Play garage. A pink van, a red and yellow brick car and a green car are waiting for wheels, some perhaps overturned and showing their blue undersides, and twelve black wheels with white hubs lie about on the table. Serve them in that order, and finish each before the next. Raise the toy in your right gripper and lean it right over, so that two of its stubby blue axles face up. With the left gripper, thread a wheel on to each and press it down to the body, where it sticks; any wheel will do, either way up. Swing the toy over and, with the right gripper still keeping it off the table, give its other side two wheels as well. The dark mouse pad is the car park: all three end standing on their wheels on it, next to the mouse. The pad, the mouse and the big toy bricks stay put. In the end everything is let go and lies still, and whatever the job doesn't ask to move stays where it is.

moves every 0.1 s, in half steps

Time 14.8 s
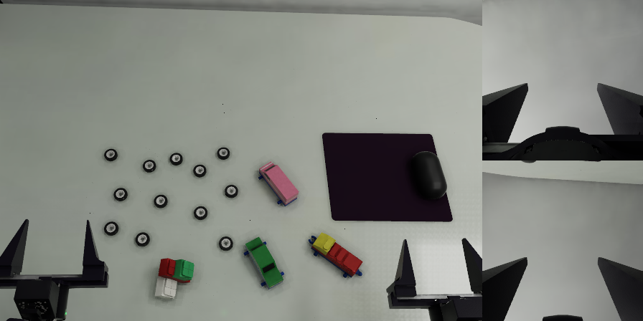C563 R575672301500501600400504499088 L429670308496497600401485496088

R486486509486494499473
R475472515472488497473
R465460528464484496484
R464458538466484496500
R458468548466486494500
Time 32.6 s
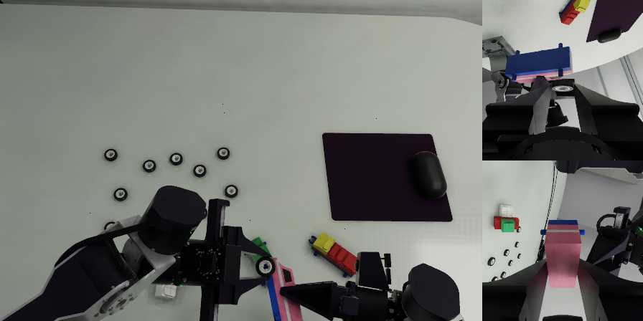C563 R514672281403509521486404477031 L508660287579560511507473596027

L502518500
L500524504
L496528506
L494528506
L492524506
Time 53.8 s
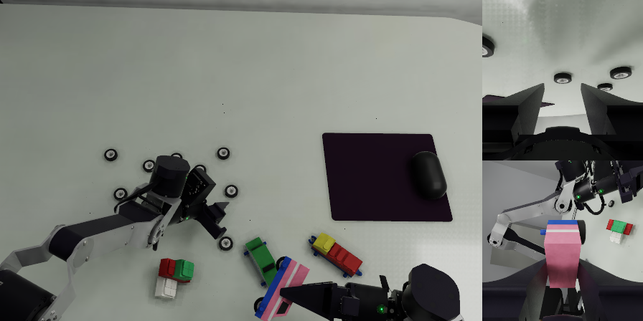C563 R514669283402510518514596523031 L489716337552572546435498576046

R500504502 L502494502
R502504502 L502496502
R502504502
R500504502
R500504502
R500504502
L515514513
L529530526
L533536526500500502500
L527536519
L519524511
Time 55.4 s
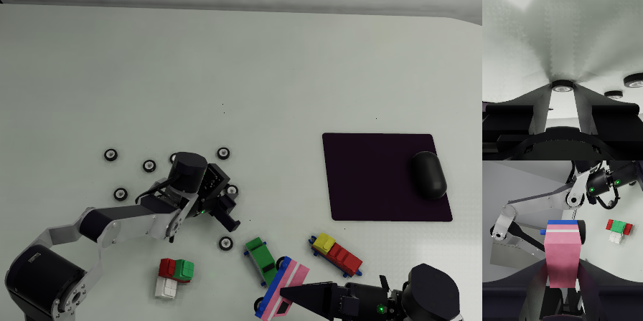C563 R514669283402510518514596523031 L495721343552572546435498576027

L502502500500500500488
L502502500500500500488
L504458498502504500490
L508414494502506502490
L519380483508518500490
L533366474516528497490
L523412479510520497490
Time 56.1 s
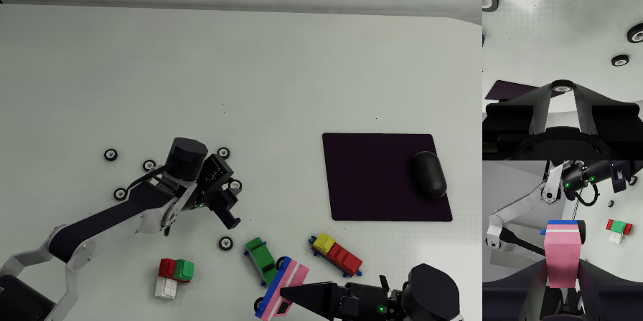C563 R514669283402510518514596523031 L498704338555572542443496582027

L512456491506508498490
L504488498
hold
hold
L511462475506516500490
L519424451510530501490
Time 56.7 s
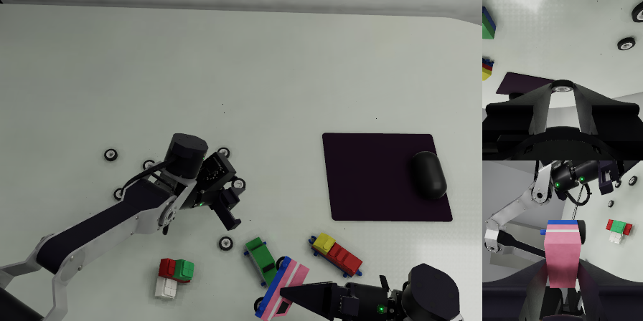C563 R514669283402510518514596523031 L499699335558572539450494586027

L525396437514536497490
L523386435516536495490
L516390429516536495490
L510394425516536495490
L504398420516534493490
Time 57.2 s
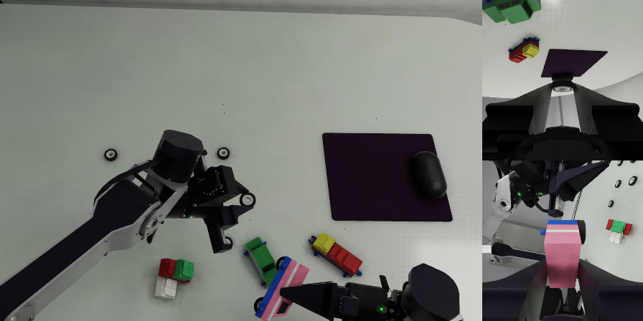C563 R514669283402510518514596523031 L502678318569568525478486597027

L500400418516532493490
L495404412516532493490
L493406410516532493490
L506428418514528493490
L520446429512522493490
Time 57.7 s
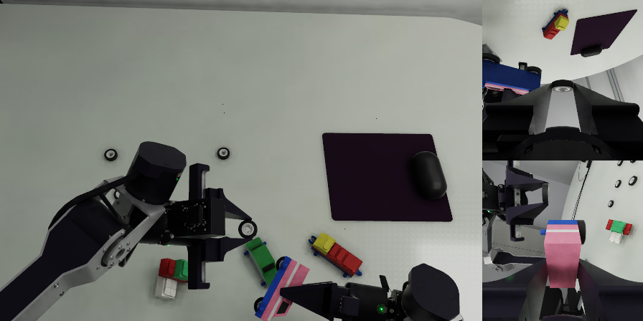C563 R514669283402510518514596523031 L502660300576563514501477597027

L527464435510518495490
L518480459506512498490
L523494473504506498490
L527506481
L529510480
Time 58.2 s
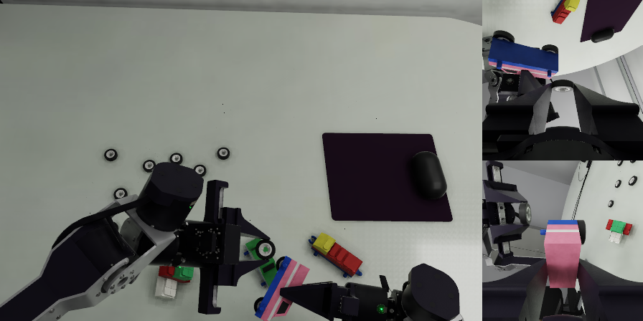C563 R514669283402510518514596523031 L508656292579561512507473596027

L525512481
L519512485
L517512489
L516512491
L516510491
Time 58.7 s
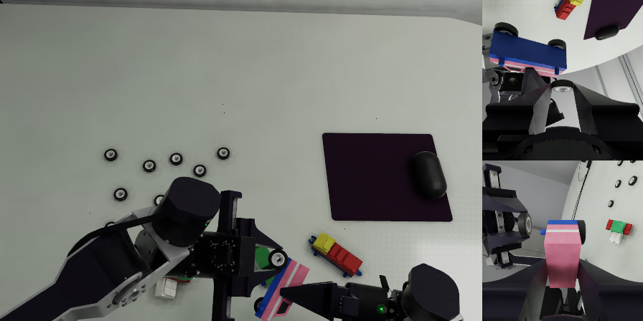C563 R514669283402510518514596523031 L512658289579560511507472596027

L514510491
L514510493
L508508496
L504508498
L500506500
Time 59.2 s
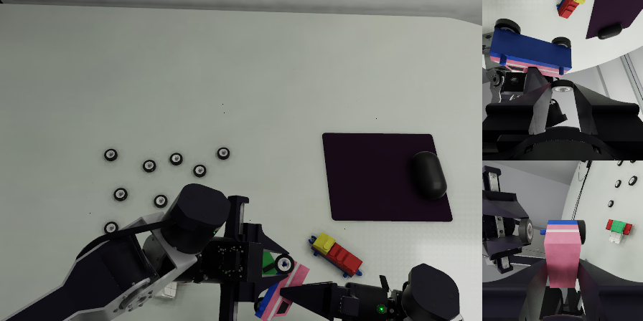C563 R514669283402510518514596523031 L514658288579561511508472596027

L500504502
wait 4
L498508502
L496510502
L498520504
L500522506
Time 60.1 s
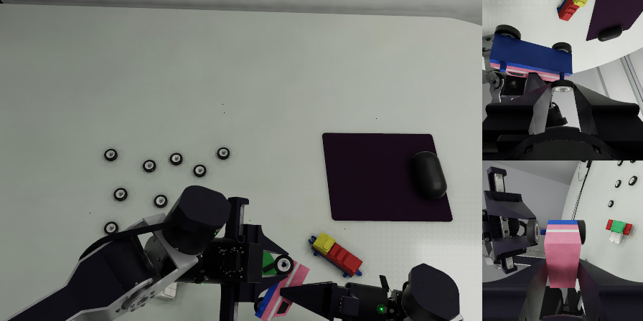C563 R514669283402510518514596523031 L514661288579561511507473596027

L498528506
L494528506
L492526506
L492522504
R500496500 L492516504
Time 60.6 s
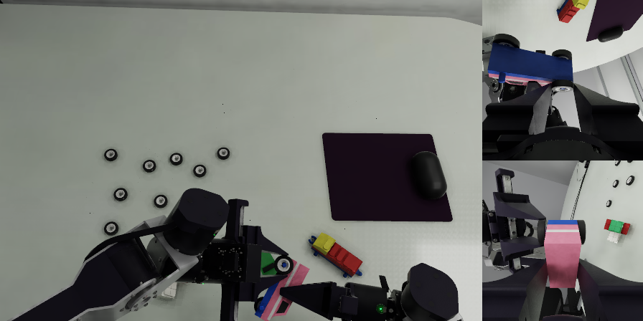C563 R514670283402511518515597522031 L514664289580559511507473596027

R500496500 L492514504
L496502500
L500492498
L500494498
hold
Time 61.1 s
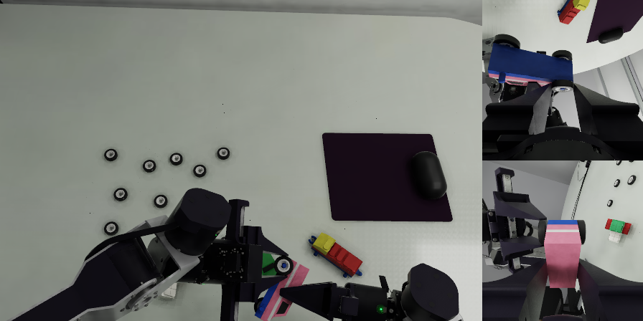C563 R514669283402510518514596522031 L514664289579560511508473596027

hold
hold
hold
hold
hold
hold
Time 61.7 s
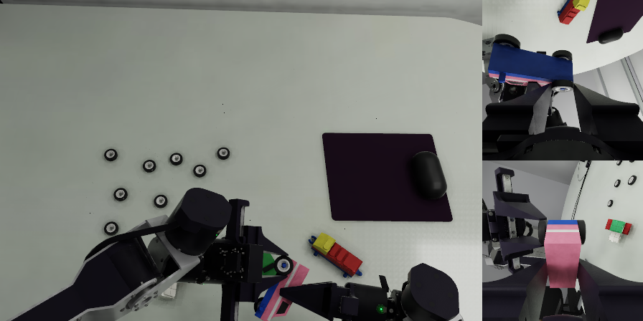C563 R514669283402510518514596522031 L514664289579561511508473596027

hold
L498506502
L496512504
L496510504500500498514
L496508504498498500513
L496506502498498500510
L498506498
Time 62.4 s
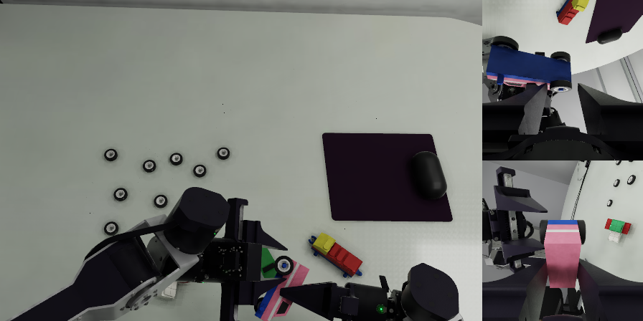C563 R514669283402511518514597522031 L514664289579560511507473596038

L498506500
L500506498
L474492507
L449476517500502502500
L439466523
L442474539502492498500
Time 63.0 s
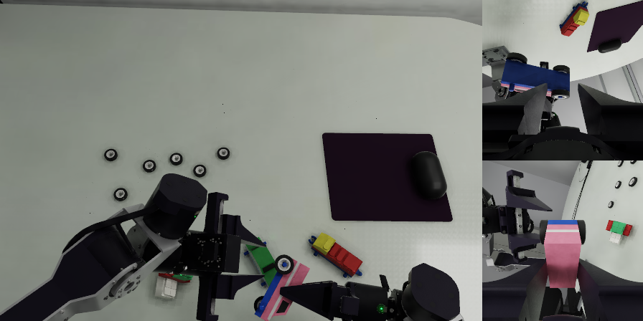C563 R514669283402510518514596523031 L505664291576564510508476597039

R500504498 L445484551502490494500
R500504498 L439498557500488496500
R500504498 L445514561498484498508
R500504498 L453528563496478498508
R502504498 L461538560494478498500
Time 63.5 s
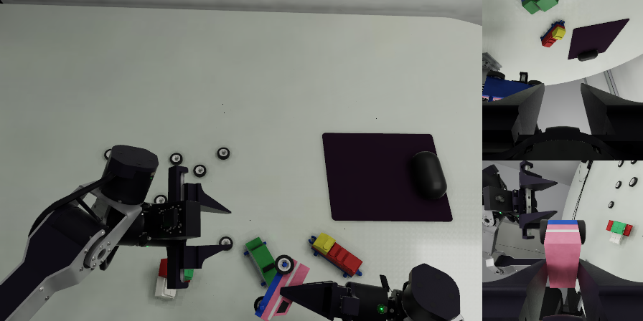C563 R514668283402510518514596523031 L493665304575563518497476597046

R502504500 L476528539496486500500
R500504500 L476530537496486500500
R500504500 L470536544496484498500
R500506500 L461548552492478500500
R500506500 L474534535494484500500
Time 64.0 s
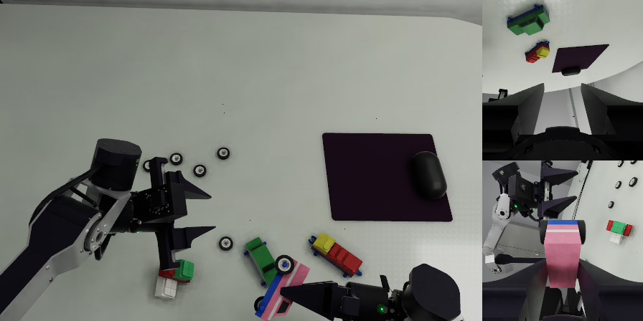C563 R514668283402510518514596523031 L487673312572565524485480597046

R500504500 L472532534496484498500
L464538538496482498500
R500504500 L454550544492478500500
R500506500 L470534530494484500500
R500504500 L465534528494484498500
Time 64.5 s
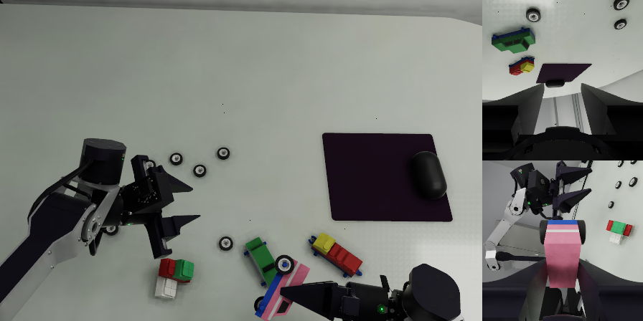C563 R514668283402510518514596523031 L479682320568567531471485595046

R500504500 L458538530496480498500
R500504500 L446550537492476498500
R500504500 L465536522494484498500
R500504500 L463536520494484498500
R500504500 L455540522496480498500
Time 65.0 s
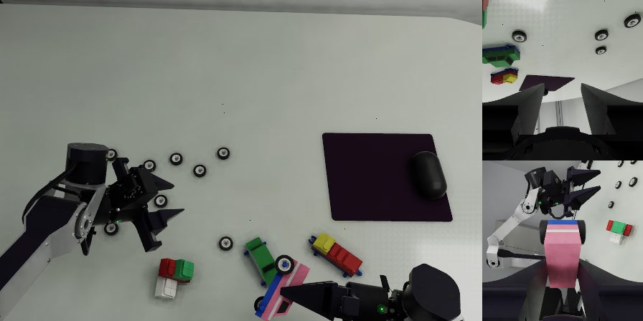C563 R514668283402510518514596523031 L469691326563568537458490590046

R500504500 L441550527494476500500
L459534516494484500500
L461534514494484498500
L455540516496480498500
L447548515494478498500
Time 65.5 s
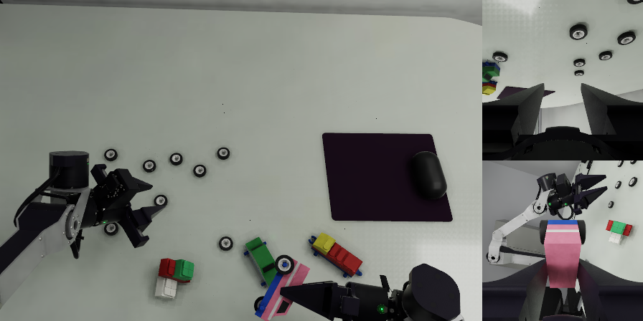C563 R514669283402510518514596523031 L460699330557570543446493584046

L460538508494484498500
L476536509496488498500
L487534511500492498500
L492534506500494498500
L494530504498494498500
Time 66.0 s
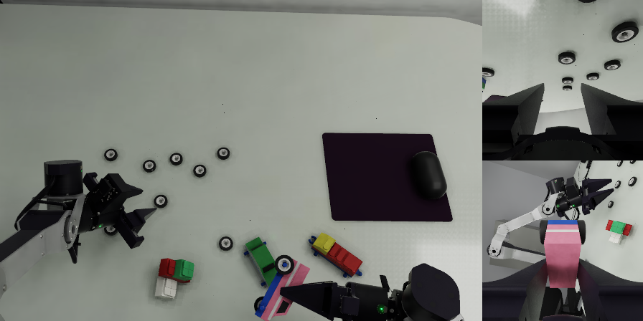C563 R514669283402510518514596523031 L454708331553571546438496578046

L496524504
L496520506
L496516506500496500500
L496516506
L496514504
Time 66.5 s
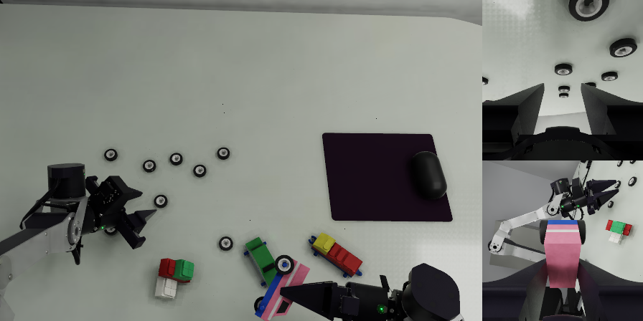C563 R514669283402510518514596523031 L453713332552572546436497577046

L498512504500498498500
L498506504
L500502502
hold
hold
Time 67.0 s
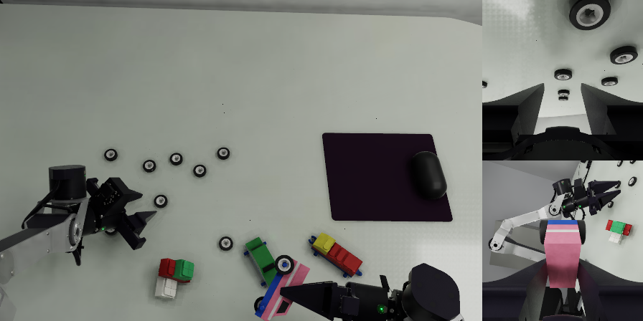C563 R514669283402510518514596523031 L453714332552572546435498576046

L500496504
L500496504
hold
hold
hold
hold
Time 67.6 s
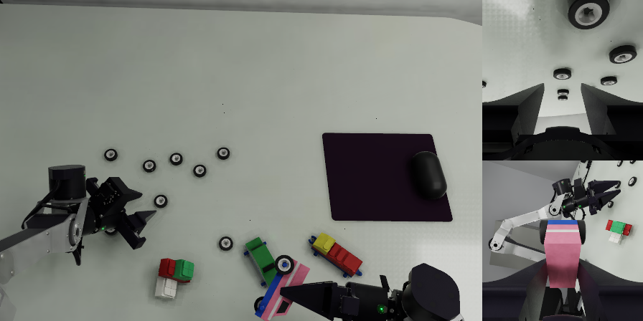C563 R514669283402510518514596523031 L453714332552572546435497576046

hold
hold
hold
L515516513
L529534524
L535540520
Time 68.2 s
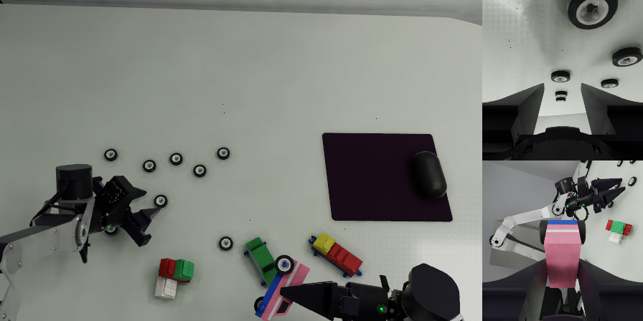C563 R514669283402510518514596523031 L455717335552571547434498575046

L531536514
L521522513
L515514509
L508508506500502500468
L504502504500502500468
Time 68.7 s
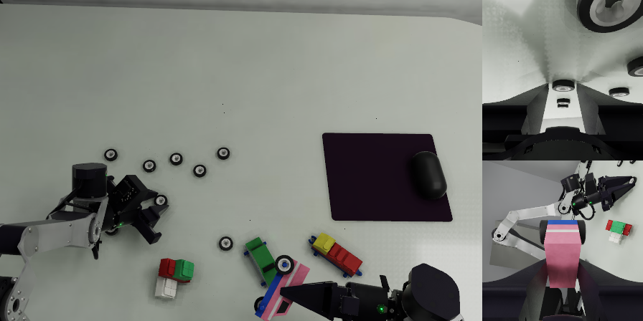C563 R514669283402510518514596523031 L459721337552572547435498576035

L502502500500500500480
L502502500500500502488
L504502500500502500488
L504500500500502500488
L510458497500504500490
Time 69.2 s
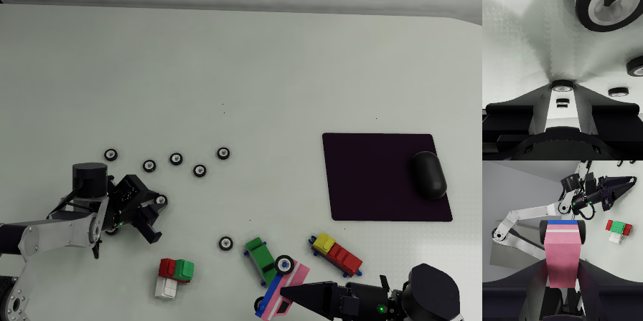C563 R514669283402510518514596523031 L459721337552572546435499576027

L516416497502506502490
L540388490510516501490
L561380487518524499490
L547424485512520499490
L524462495508510500490
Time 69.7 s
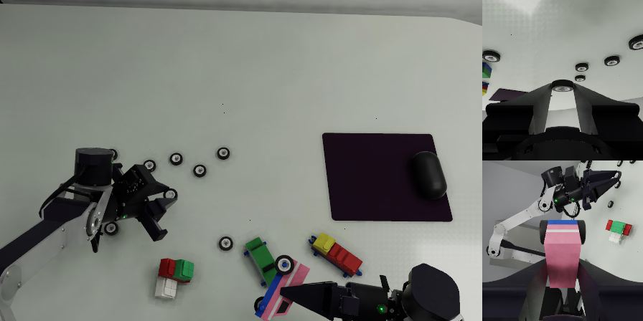C563 R514669283402510518514596523031 L466704333556571542442497582027

L506486502
L504494500
L504494500
L504494502
L504496502
L504496502
L504496500
L504496500
L504496500
L504496500
L504496500
L502496502
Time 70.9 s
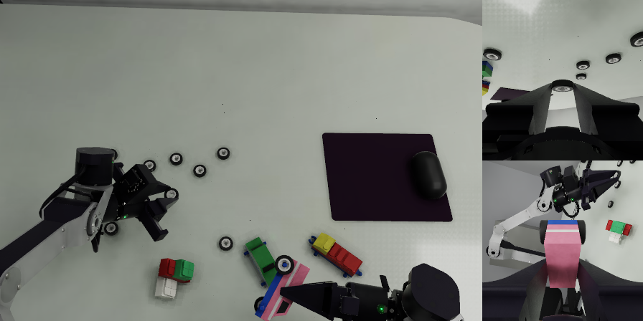C563 R514669283402510518514596523031 L467703333556571542443496582027

L500496502
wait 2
L527468481506512502490
L554440461510524501490
L571416446514532499490
L571412438514532497490
L564414428514532497490
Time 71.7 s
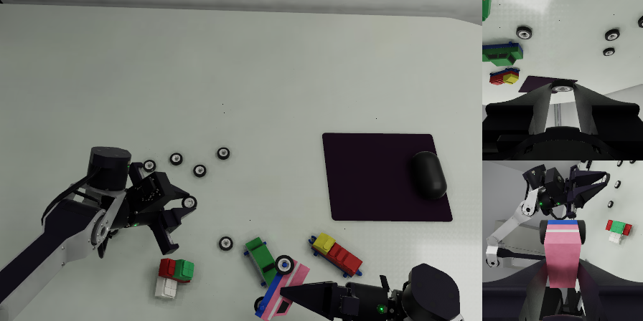C563 R514669283402510518514596523031 L478690322563569535460491591027

L560416425516534497490
L554418417514534495490
L547418413514532495490
L537422408514532495490
L531424404514532495490
